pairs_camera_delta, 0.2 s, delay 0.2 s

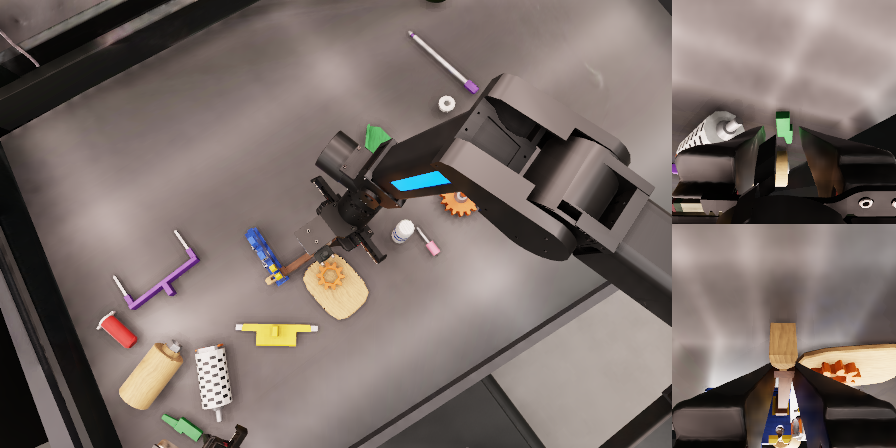R -9 27 753, -39 48 79, 60 78 -18, 13. L -211 354 671, -43 -12 89, -56 81 -16, 33. Camera 767, -1 -19 -98

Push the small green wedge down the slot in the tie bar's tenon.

R: position x=+0 y=+0 z=+0 rotation rx=-0.1 ry=-0.1 rz=-0.1 grip=-13 | L: position x=-1 y=-2 z=-1 rotation rx=+0.5 ry=+0.0 rz=+0.2 grip=-1
